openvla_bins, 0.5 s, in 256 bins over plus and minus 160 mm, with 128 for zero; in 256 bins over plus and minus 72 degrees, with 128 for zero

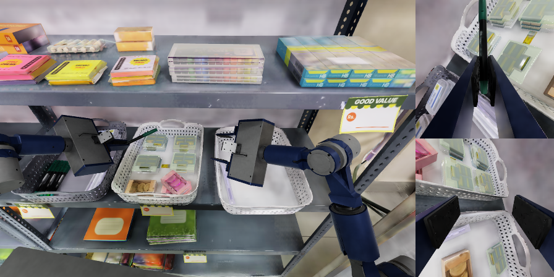R 34 27 599, -55 -4 84, 22 -97 10, 66. L -273 20 637, 38 3 92, 53 81 -24, 9. Base. Head 10 42. Camera 551, 0 -75 -67

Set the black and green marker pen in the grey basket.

191 162 169 73 117 135 197 30 153 119 93 95 68 0 128 128 128 128 128
